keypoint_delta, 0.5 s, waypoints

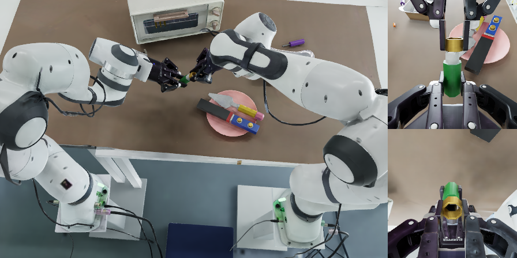R 18 960 606, -58 81 1, -2 0 -100, 26. L -20 1008 608, 81 59 1, 1 1 -100, 26. Camera 1111, 2 92 38, 100 -2 0

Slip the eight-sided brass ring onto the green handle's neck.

R497501502498499471500499524 L501499500501499524502500472
